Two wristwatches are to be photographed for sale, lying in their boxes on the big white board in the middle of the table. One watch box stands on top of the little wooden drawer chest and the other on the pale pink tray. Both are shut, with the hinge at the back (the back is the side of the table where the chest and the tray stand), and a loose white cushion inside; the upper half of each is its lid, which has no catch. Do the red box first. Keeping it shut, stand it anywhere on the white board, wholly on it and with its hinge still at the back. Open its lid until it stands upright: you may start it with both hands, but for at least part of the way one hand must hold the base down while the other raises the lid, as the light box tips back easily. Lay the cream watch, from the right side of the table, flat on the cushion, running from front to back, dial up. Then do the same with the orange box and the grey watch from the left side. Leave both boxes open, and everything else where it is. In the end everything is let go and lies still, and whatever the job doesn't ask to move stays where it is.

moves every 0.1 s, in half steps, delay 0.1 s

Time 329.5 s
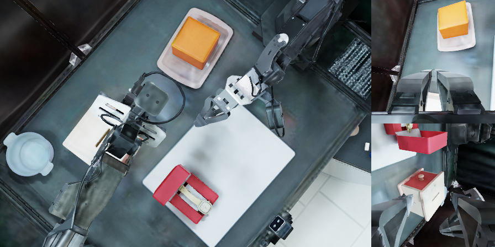C585 R505657266435549442537587532048 L469660279510572569418466547002

R501544655467522488500
R502554646473524480500
R502560641478526474500
R503564632479530465500 L514512517
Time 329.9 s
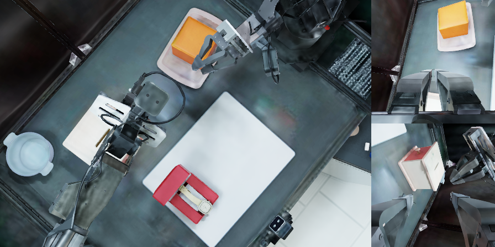C585 R503658294427538443542590505048 L469660279510572569418466547002

R502564628477532459500 L527526532
R508570629471534446500 L549546558498500501500
R512574630463534437500 L562558578
R520580618453528427500 L569566586
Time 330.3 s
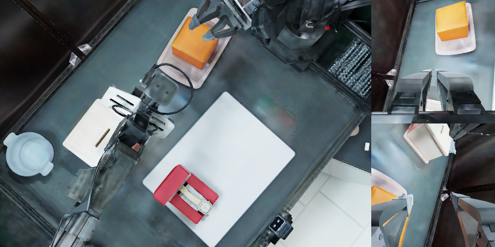C585 R503665319425546453560578481048 L475666285509573568418467547002

R527580605445522424500 L569570586
R540586571436512420500 L566570583
R550586542432502421500 L562574581
R547572519439496436500 L553562567
